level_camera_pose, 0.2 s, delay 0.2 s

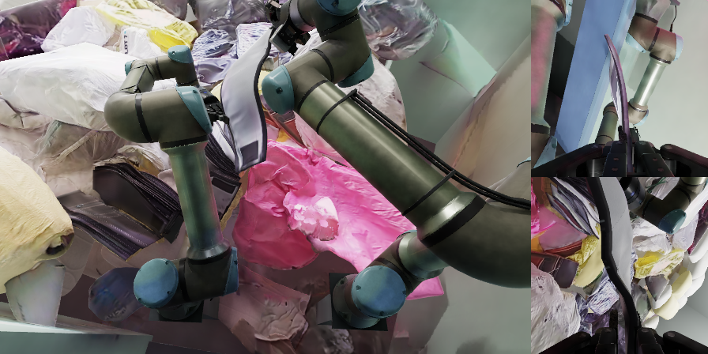R 23 480 705, -33 67 67, -74 -62 26, 15. L -123 705 590, 61 -29 -74, 79 32 52, 6. Camera 1144, -1 88 48, 100 1 0
R506620426467567567426438526015 L469676398561471426579532552006

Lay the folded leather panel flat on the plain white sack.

R504624427468576556428442538014 L477680399581475447557510582000
